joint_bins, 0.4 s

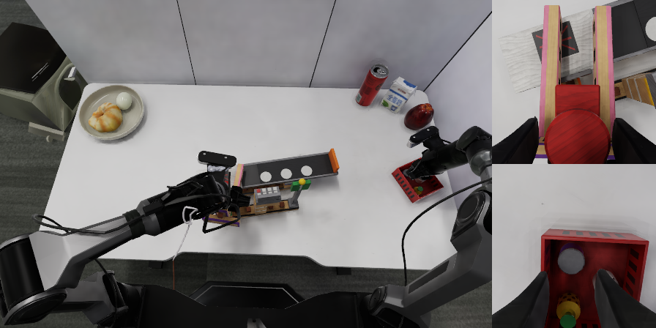R joints -28 113 -76 9 53 -64, 363 -455 71, 15 9 -98, 52 -86 0, 31. L joints -56 86 -65 19 61 -56, 229 76 180, 32 -3 -95, -12 -99 -1, 51. Camera 2 0 859, 42 3 -91, 4 -100 -1

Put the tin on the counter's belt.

128 126 127 128 131 126 77 121 121 117 127 147 127 135
